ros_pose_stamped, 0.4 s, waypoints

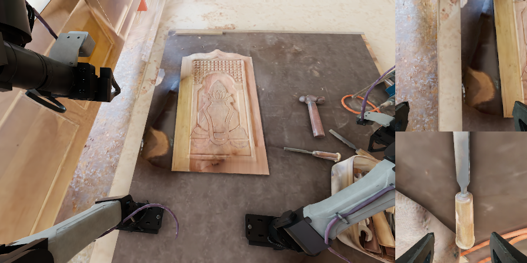R 283 -564 74, -25 -6 -97, 63 -77 -11, 48. L 282 274 308, 48 0 -88, -1 -100 -1, 90. Camera 60 0 601, 40 7 -91, 9 -100 -4
right_pose: {position: {x: 0.2835, y: -0.5639, z: 0.0744}, orientation: {x: -0.931, y: -0.341, z: 0.130, w: 0.013}}
right_gripper: {position: 0.0483}
left_pose: {position: {x: 0.2820, y: 0.2739, z: 0.3081}, orientation: {x: -0.969, y: 0.007, z: -0.245, w: 0.004}}
left_gripper: {position: 0.0896}

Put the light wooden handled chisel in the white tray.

right_pose: {position: {x: 0.2796, y: -0.5602, z: 0.0092}, orientation: {x: -0.919, y: -0.362, z: 0.154, w: 0.019}}
right_gripper: {position: 0.0495}
left_pose: {position: {x: 0.2820, y: 0.2738, z: 0.3081}, orientation: {x: -0.969, y: 0.007, z: -0.245, w: 0.004}}
